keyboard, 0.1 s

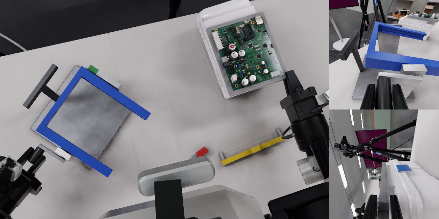R 320 1033 268, -32 1 95, -2 100 -2, 15. L -316 1006 60, 51 37 78, 84 0 -55, 22. Camera 1177, 0 98 17, 100 0 0

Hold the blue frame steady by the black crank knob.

R> r1 s1 x15 L> f2 x22
